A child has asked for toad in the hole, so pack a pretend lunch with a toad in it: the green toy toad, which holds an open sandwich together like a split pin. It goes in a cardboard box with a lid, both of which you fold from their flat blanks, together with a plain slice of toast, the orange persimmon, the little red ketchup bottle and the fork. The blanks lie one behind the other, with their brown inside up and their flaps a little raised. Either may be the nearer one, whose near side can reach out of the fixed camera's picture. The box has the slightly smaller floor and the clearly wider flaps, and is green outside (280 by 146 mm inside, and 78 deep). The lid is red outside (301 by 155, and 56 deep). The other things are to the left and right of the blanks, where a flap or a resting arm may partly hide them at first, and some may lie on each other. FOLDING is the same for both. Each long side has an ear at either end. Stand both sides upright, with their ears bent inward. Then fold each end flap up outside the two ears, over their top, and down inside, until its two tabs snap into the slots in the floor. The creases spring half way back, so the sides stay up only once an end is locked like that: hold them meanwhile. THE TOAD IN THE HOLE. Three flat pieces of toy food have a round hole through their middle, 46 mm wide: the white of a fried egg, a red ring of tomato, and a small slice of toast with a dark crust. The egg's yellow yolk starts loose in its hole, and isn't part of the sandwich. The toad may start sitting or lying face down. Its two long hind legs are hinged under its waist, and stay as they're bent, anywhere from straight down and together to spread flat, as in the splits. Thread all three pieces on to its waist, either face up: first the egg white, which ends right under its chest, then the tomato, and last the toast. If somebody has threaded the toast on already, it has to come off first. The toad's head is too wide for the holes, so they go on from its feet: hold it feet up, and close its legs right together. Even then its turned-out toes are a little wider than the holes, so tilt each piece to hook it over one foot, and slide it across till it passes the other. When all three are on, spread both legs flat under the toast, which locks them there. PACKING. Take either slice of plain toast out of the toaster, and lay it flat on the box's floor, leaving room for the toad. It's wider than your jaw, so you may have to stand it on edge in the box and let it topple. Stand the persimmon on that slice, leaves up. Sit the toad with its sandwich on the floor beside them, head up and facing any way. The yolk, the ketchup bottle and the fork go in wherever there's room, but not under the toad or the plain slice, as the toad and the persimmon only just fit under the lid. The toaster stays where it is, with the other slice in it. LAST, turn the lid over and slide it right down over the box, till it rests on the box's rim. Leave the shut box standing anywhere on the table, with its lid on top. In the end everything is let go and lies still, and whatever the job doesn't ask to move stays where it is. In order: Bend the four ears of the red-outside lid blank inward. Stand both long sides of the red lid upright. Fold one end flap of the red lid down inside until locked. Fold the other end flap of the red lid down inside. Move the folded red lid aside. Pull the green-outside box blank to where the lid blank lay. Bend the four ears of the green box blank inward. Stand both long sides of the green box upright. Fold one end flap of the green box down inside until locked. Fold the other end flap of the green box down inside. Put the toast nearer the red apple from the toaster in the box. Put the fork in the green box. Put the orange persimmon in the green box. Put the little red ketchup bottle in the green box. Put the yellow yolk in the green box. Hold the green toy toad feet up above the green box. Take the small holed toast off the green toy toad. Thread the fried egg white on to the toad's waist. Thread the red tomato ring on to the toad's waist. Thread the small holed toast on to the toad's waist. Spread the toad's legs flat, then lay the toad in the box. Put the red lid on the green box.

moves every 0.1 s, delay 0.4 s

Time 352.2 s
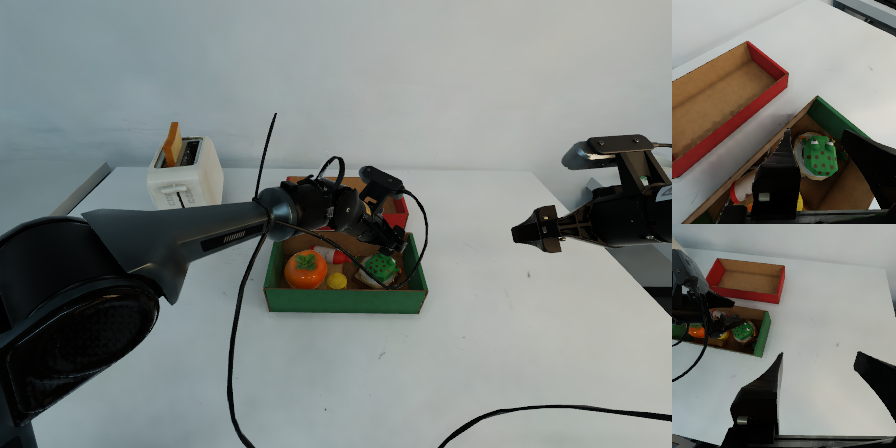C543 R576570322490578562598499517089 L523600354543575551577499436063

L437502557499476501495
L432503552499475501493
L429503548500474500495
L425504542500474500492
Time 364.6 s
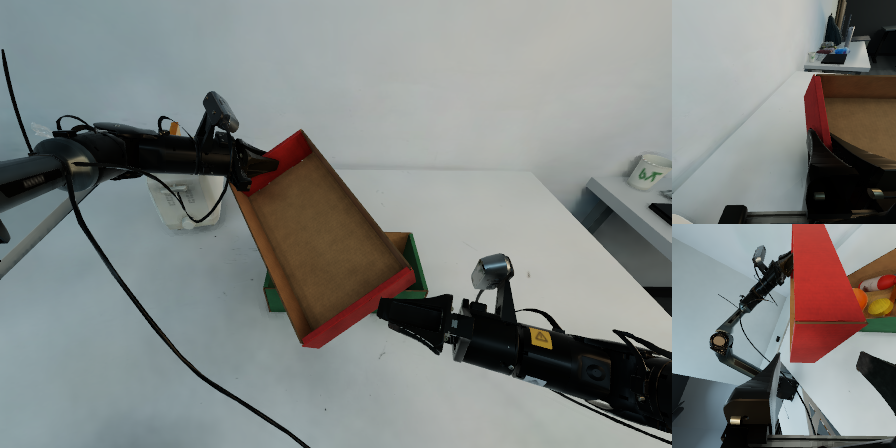C543 R515581296409517538531589534094 L473570362578538550549514414008

R493500503500500500494 L500502500
hold
hold
R499500498
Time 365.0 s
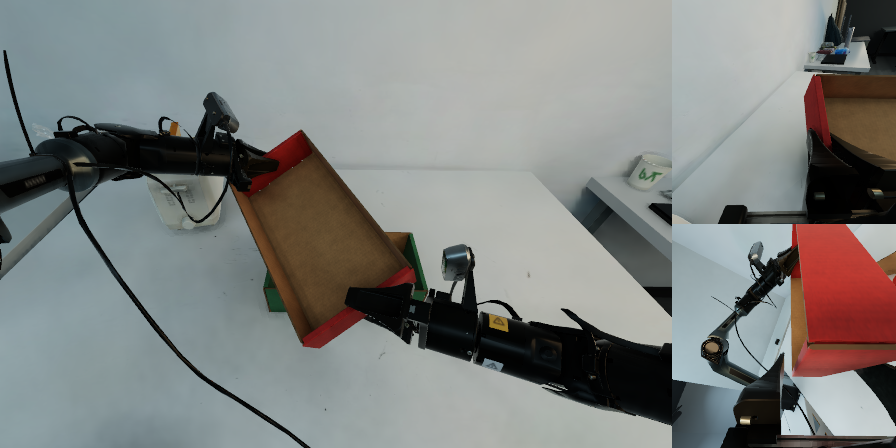C543 R508582300410518539532589533083 L473570362578538550549513414008

R499500498
R499500498501499501492
R500500499500500501492
R500499498500499501485
R500498497500499501485
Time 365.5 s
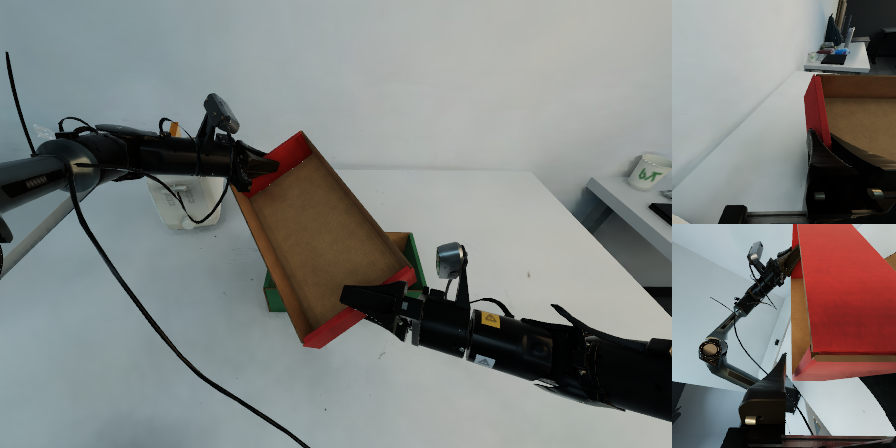C543 R508582300410518539532589533079 L473570362578538550549513414008

R500498497500499501485
R499498497500499501485
R500498497500499501485
R500498497500499501492
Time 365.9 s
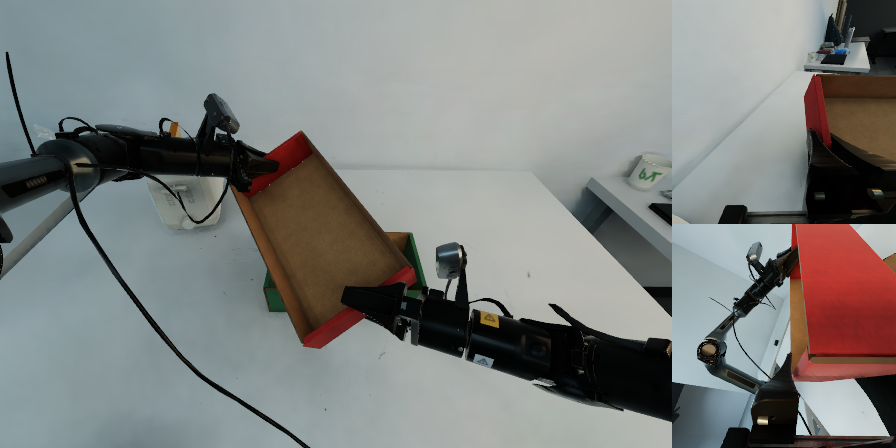C543 R508582301410518540533588533062 L473570362578538550549513414008

R499498497501499501492
R499498497501499501492 L500499500500499500532
R499498497 L500499500500499500532
R500498497 L500500500500500501523
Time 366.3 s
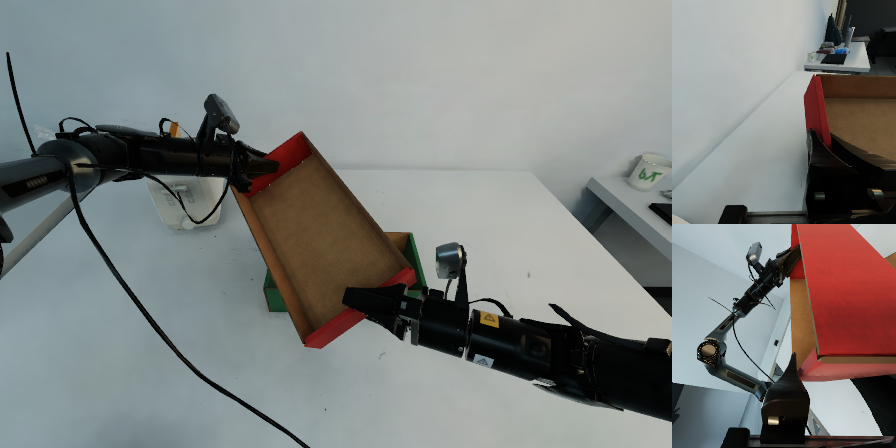C543 R508582301410519540533589533058 L473571362578538550549513414008

R500497497
R500497497
R500498497 L500500500502501502500
R500498497 L500500500503501502500
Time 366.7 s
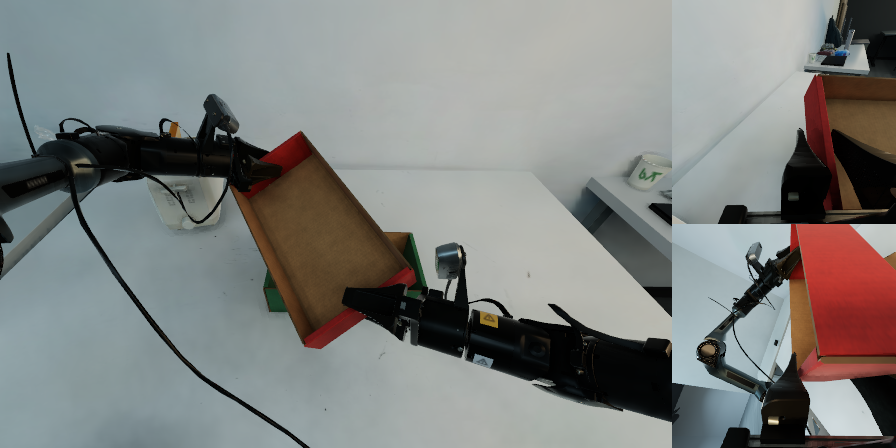C543 R508583301410519540533588533058 L473570362578537550550510414039

R500498497 L486483490503501502500
R500497497 L473466479502500502500
R500498497 L471479460488493508500
R500497497 L477500445475486513500
R500497497 L475519438467476516500
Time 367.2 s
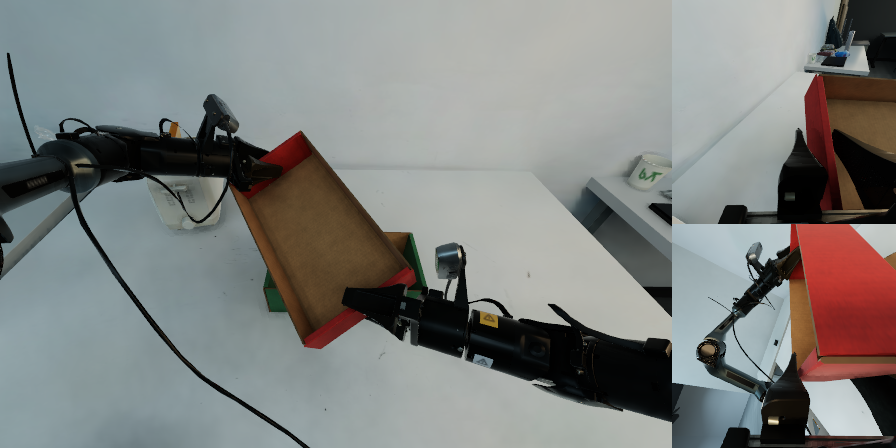C543 R508583301410519540533588533058 L473570362578537550550510414039

R499497498 L468528438467469518500
R499497498 L455523444474461518500
R499496498 L447517448481456517500
R499496498 L439508452491453515500
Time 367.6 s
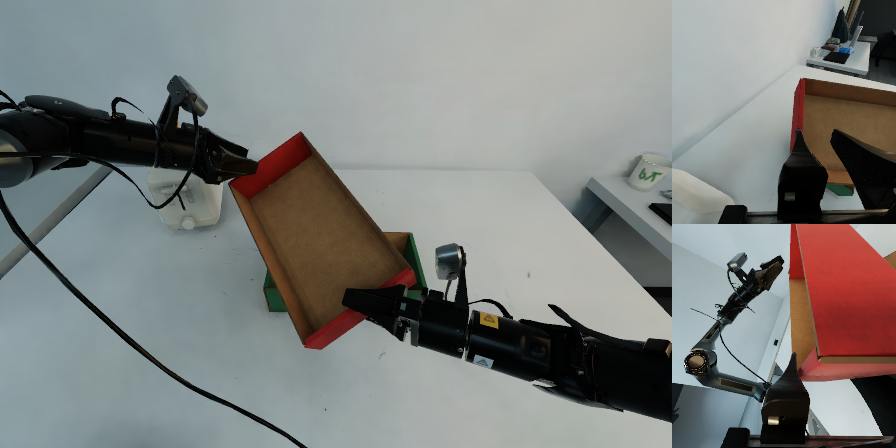C543 R508583300410519540533588533058 L465564345569554548559496420039

R499497498 L435501455498451513500
R499497498 L453497473503467510500
R499496498 L474496490504483506500
R499496498 L490496502504496504500
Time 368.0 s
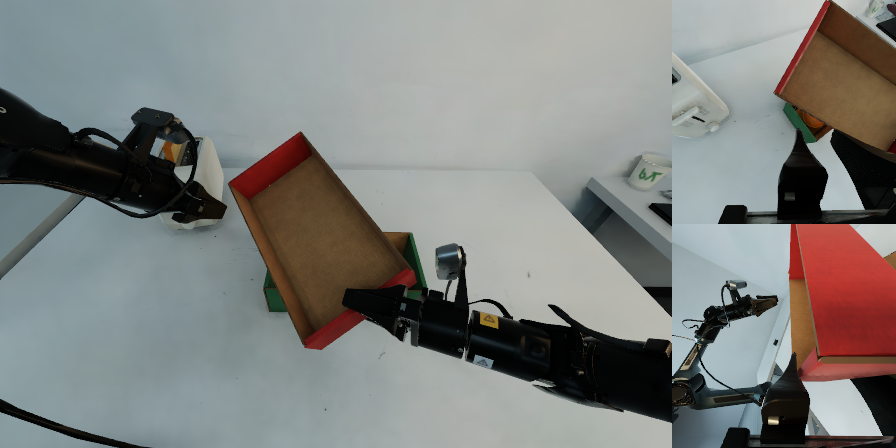C543 R508583300410519540533588533058 L451571325534578552590490457039

R500497498 L497496504504500503500
R499497498 L497496504504501503500
R499496498 L498496504504501503500
R499496498 L497496504504501504500
